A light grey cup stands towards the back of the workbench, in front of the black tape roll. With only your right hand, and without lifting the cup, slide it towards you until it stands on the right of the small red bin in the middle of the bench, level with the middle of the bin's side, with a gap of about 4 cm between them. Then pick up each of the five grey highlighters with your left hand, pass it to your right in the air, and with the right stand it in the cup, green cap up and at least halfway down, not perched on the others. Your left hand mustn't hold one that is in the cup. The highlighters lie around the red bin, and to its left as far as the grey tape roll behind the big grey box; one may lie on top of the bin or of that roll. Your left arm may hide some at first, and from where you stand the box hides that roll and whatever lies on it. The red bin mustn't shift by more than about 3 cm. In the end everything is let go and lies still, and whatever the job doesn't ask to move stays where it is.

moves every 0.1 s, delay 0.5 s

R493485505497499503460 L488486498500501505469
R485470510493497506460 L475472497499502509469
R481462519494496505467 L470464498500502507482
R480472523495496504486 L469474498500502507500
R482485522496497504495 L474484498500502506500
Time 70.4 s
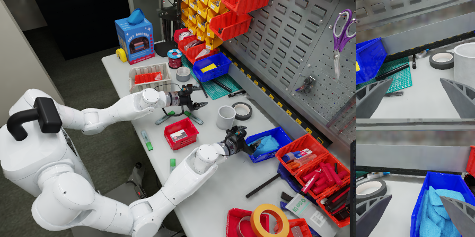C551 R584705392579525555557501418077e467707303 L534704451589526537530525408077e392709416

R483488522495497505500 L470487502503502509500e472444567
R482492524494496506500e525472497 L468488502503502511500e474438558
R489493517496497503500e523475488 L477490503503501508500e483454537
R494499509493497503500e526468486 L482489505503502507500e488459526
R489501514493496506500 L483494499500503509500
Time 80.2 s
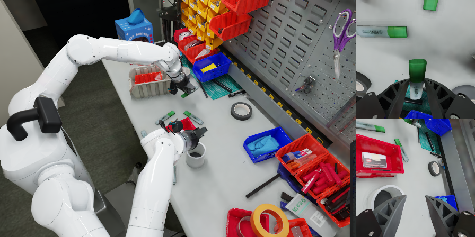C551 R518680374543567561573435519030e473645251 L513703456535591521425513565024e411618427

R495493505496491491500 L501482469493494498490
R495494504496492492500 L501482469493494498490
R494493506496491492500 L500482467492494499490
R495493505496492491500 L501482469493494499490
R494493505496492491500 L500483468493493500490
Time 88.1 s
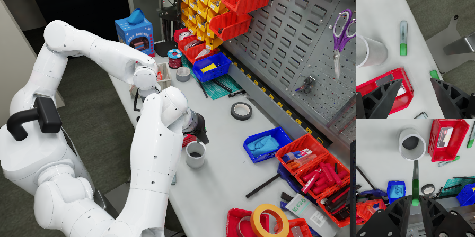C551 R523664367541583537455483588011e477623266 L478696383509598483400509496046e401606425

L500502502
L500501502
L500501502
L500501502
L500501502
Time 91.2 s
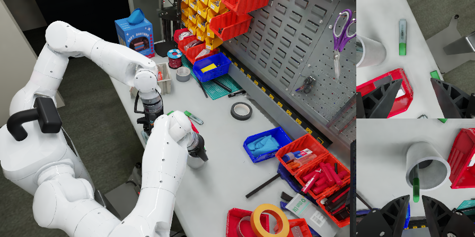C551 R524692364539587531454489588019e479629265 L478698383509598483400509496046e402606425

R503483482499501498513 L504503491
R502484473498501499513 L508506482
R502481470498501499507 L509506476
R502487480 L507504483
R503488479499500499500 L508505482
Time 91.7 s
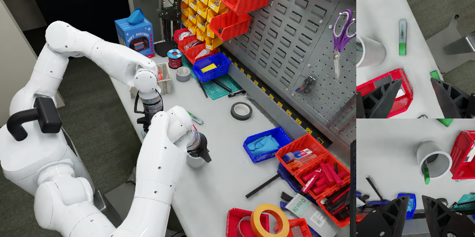C551 R525680356541586530454491588019e475629260 L478698383509598483400509496046e403607425

R502488470497500499500e487502486 L511507477
R504487470498501498500e486502486 L510507475
R504490471498502498500 L510508474
R502492472497501499500 L511509473
R500495484 L507506481e513510493
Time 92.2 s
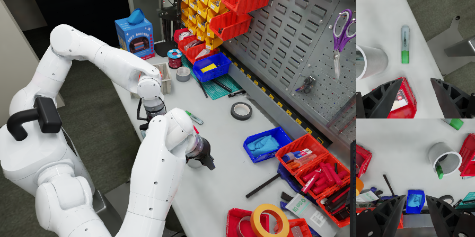C551 R526673343543587526455496589031e471631254 L482701375509598484400509495046e408608420

R502496485498501498500 L506505485e510510495
R501497483497501498500 L506506483
R501497488 L504505487
R500498491497501499500 L503504490
R500499490496501499500e492490498 L504504490499501500500
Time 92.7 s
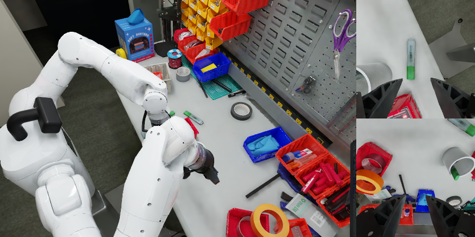C551 R528668330546587521457501590031e466632249 L487705364509598484400509496046e416611414

R500499493 L502503491
R500500494498500499500 L503503493
R500499493497501499500 L503503493
R499500496e490486500 L501502494
R500500495497500499500e488484500 L501502495
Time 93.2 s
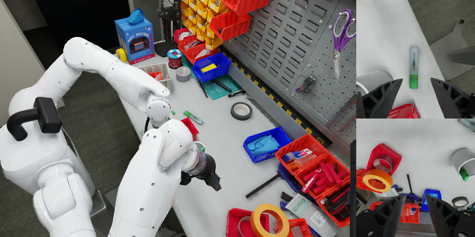C551 R529667323548586516459507591031e463630247 L490707359509598483400509496046e419614412

R501500491496501498500 L503504494
R500500492496501498500 L502506493
R500499493496501498500e490485502 L501506495
R499500497e491486502 L500503497
R499501498 L500501498
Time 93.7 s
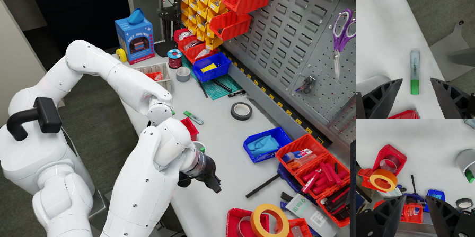C551 R529666320550586511460511591031e459625246 L491708356509598483400509497046e421615410

hold
hold
hold
R496501506501498502500 L501513497
R492500512502497503500 L502525496
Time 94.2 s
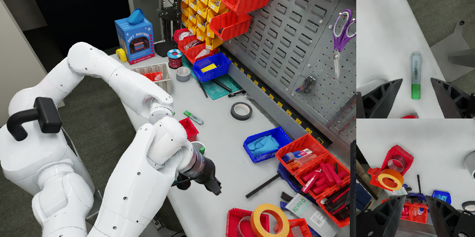C551 R530666318553585507462517591031e456620247 L492710355509598483400509497046e423617409

R492499515503497503500e493484505 L500531496
R492499516503497503500e491482506 L500530496
R493499512502497503500 L500524497500500501488
R492500513503497503500 L500519498500500501488
R492500515503497503500 L500510499500500500460
R491500516503497503500e498492505 L499504499500500500465
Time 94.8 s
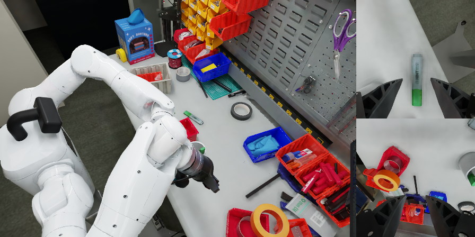C551 R527666323549586511458512590031e455619247 L493718353510598483400509497046e425620408

R491500515503497503500e498493505 L500501500500500500477
R492500513502497503500 L500501500500500500477
R492500515503496503500 L499491503500501500477
R492499516503496503500 L498481506
R492500516503497503500 L500475510500507496490
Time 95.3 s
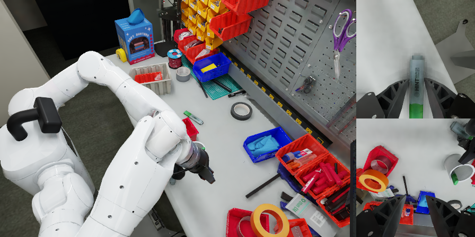C551 R523665330544588518453505588031e454614250 L493726353509598483400509496025e427624408

R492500515503497502500 L501476511499515492490e486489519
R491500515503496503500 L499481512499518492490e485492522
R490500516504496503500 L498484510499517492490
R491500516504497503500e508505501 L498485510500517491490
R491500516503497503500 L498485511500517491490
